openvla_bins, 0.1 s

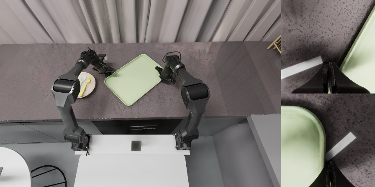R 151 -87 984, -7 39 92, 71 67 -22, 0. L -213 -129 1004, 30 33 90, 93 12 -35, 0. Camera 829, 1 -49 -87

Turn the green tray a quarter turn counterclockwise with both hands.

127 116 132 135 121 113 0 130 140 123 124 128 133 0
